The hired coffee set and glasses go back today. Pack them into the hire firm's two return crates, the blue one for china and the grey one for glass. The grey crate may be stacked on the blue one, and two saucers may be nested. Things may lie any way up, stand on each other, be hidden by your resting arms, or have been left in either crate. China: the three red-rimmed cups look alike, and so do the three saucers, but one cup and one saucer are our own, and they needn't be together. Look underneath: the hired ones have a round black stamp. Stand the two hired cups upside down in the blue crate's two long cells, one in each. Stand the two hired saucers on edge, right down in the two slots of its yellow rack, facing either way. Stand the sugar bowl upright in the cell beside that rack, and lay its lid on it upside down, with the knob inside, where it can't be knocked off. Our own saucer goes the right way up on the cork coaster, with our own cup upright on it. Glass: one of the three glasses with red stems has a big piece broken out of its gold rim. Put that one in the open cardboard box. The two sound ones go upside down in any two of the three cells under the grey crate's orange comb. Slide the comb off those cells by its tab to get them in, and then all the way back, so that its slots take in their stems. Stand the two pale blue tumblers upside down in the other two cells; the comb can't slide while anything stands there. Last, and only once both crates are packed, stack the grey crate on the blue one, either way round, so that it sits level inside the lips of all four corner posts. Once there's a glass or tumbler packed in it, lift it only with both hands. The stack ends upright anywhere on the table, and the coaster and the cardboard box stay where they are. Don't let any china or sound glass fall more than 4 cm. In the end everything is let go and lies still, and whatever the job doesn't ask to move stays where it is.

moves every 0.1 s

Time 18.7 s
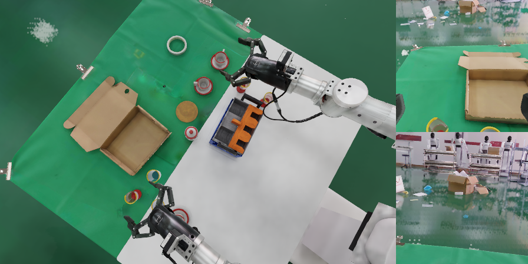C581 R520660344417524551551495586119e649623262 L447666228420529552445495417119e571621141

R502500498501496500500 L504500502499504499500
R503500496502492500500 L507500503498508498500
R510502499502489501500 L513500505496513498500
R511502498503486500500 L517500507496517496500
R512501499503485500500 L519500507495518496500
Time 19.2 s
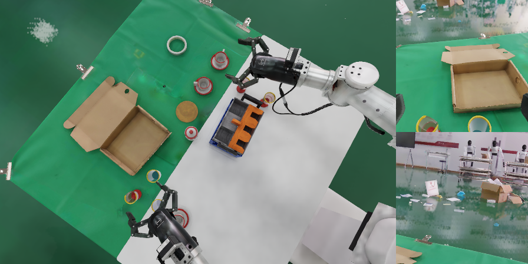C581 R522660340408521533532491594119e647623262 L453666230433535566429496430119e558612127

R511500497504483500500 L519499507495518497500
R511502496504482500495 L522499509495518496494
R511502496505483499495 L519499506494517496494
R510502497505483498494 L525499509491518497492
R510501496505483498500 L530499511490517497494
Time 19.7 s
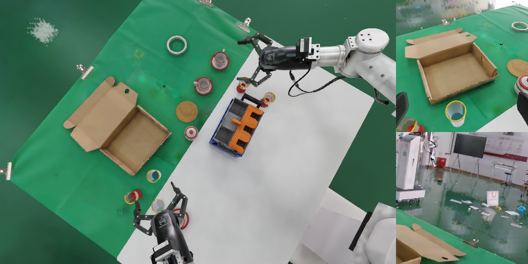C581 R526660336402521503499482598113e647619279 L465666235460548578410496456114e542597118

R509500496505484497500 L534497514489516499494
R509501494505484496500 L535497514489515500495
R506501497504490497500 L524497511493511500500
R505501498503491497500 L523497510493510500495
R508502492505487495500 L530498511490511500495
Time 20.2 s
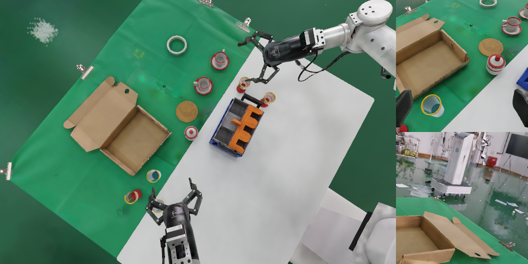C581 R530661333405527484477476594113e643613293 L478666239476560576403492476109e528583116

R506499498504490496500 L524495512493510501500
R506500496505490496494 L524494513493510501495
R508502493506487494494 L529497512490512500500
R505499497504491496495 L523494513494509500500
R505498497505491495500 L521494513494509501500
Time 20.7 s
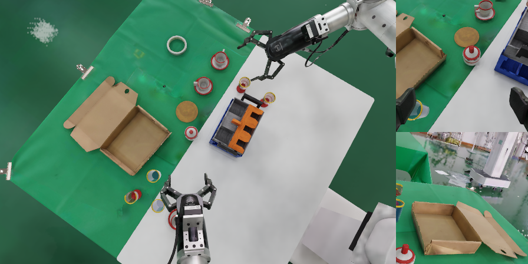C581 R534661330413538467455470584107e638606305 L493665244490573568401489497105e521584122

R510502491507488492500 L531497512490513500500
R506498496505492495500 L522494513494509500500
R506499495505492494500 L519494513494509501500
R511501492507489490500e500481516 L529498512490514500500
R505497495506492494500e502484513 L520494513495510500500
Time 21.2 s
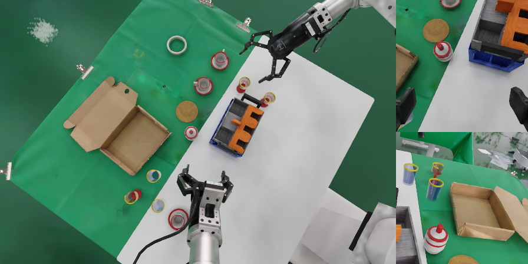C581 R538661327426552458438469572107e637599311 L507664250503583556402491519105e514590135

R507501494506492492500 L517494511496509500500
R511503491507490488500 L526499509491514499500
R511498491509490488495 L530496515491516499500
R510498490509491488495e503481511 L525496514492514499500
R506499493506494492500e503484509 L515497508495509499500
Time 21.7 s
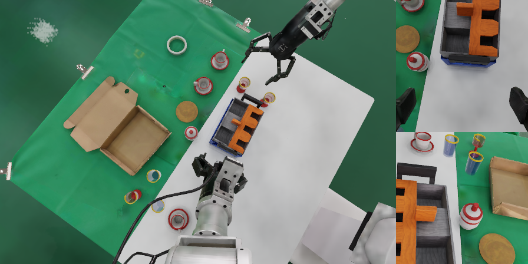C581 R543662323443570457424475560103e638592316 L519663254516589543409497540105e507593152

R508500494506495491500 L509498506497506500500
R513502492508494486500 L510500504496506500500
R512499489509494485500 L508499504498504500500
R509498490507495487500 L501499502e494491501
R506498493505496491500e494485508 Le495490498
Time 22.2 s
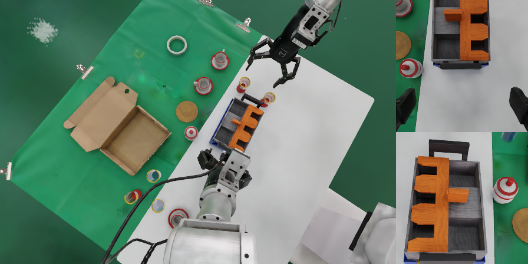C581 R549663319466586463415488551102e635586319 L523662256519590538412499547104e505591159

R504498494504498493500e495484508 L498501499
R508501497505498492500
R507500495504498492500
R504499494503498493500
R504500495503498494500e492488506
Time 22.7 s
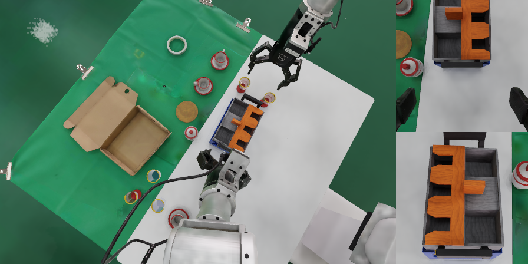C581 R552663317479592468413497549102e631582322 L523663256519591538412499547104e504590158

R504500494503499494500e493485506 Le496492499
R504500499503499496500 Le496492499
L498500499
hold
hold
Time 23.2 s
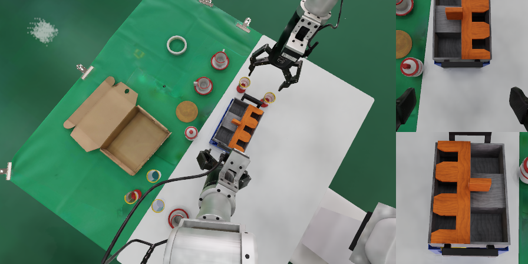C581 R553663316483594470412500548102e629579323 L522663256519591538412499547104e503589158

hold
hold
hold
hold
hold
R499509497 L502508503
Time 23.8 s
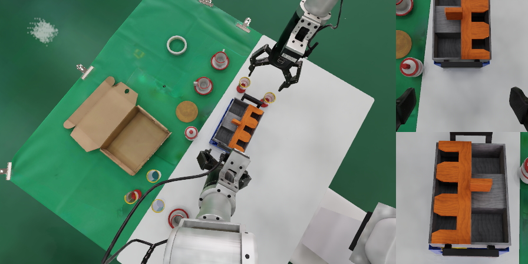C581 R553663316483594470412499548102e629579323 L522663256519591538412498547104e503589158

R497517494 L504516507
R496525489 L508525510
R495529488 L509529512
R498519491e498499501 L507519506
R499516493e498497501 L506516505
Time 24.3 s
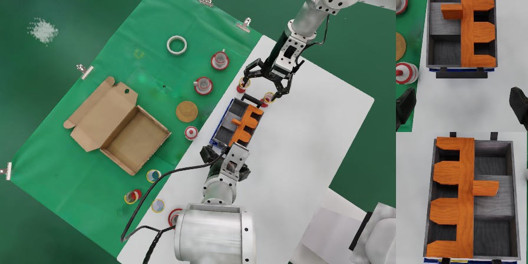C581 R551674311483594470412499547102e628582322 L525673260519591538412498547104e505593162

R499518498 L504518508
R499518495 L507518506
R499516495 L505515505
R498513496 L504513505
R499511496 L504511504
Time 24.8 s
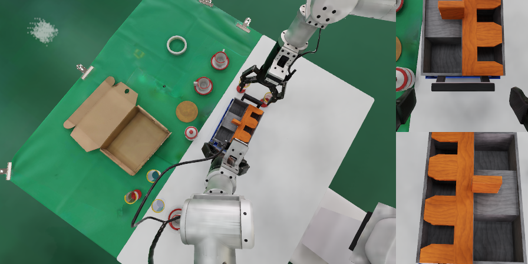C581 R550681309483594470412499547102e627584322 L526680264519591538412498547104e507597165

R500508498 L503508502
R500507499 L503507502
R500508499 L502507502
R500508498 L503507503
R500508498 L502508503e506508504
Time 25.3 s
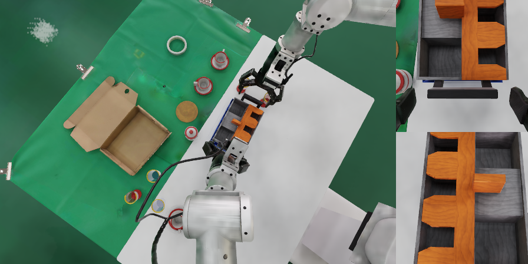C581 R549685308483594470412499547102e626585321 L527684265519591538412498547104e508598166

R500506499 L502506502e506508503
R500503499 L502502501
hold
R500501500500500499461 L501500500500500500460
R500501501500500499461 L501500500500500500460
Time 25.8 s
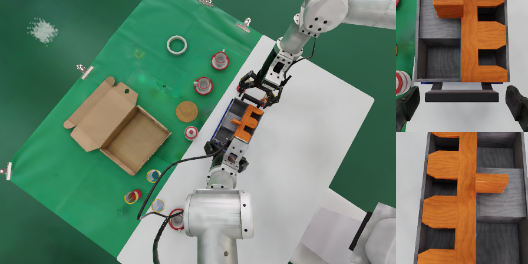C581 R549686308484594470412500547085e625586321 L528685265519591538412499547089e509600166

R500500501500501500470 L501500500500500499464
R501500501500501500487 L500500500500500500482
R501500501500500500487 L501500500499500500486
R500500501500500500487 L501500500500499500486
L500500500500500499486
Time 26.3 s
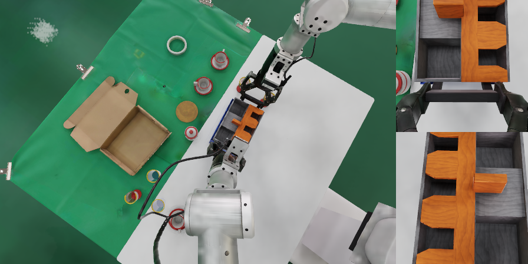C581 R549686308484594470412500547076e625586321 L528685265519591538412499547076e510600167

hold
hold
hold
hold
R500492500 L500492500
R500484500 L500484500
